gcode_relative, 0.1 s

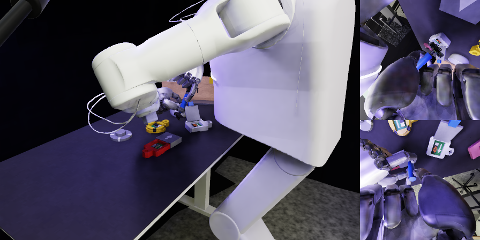R 327 4 167, 26 16 -95, 46 -89 -2, 17, tips -42 -85 195, -39 -108 194, -21 -78 100, -1 -80 94, 19 -83 88. L 339 10 120, -41 -63 -66, 78 -62 11, 16, tips -29 89 196, -29 115 197, -12 79 104, 7 80 96, 27 83 87. Camera -261 777 498, 57 -72 -40, -78 -62 0

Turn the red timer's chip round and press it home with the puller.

T1 G91 G1 X0.0 Y0.0 Z0.0 A0.1 B0.1 C0.0 S4.8
T2 G91 G1 X0.0 Y0.0 Z0.0 A0.2 B-0.2 C0.0 S38.0
T2 M100 (thumb) -3.5 -7.0 3.0
T2 M100 (index) -2.4 7.4 2.5
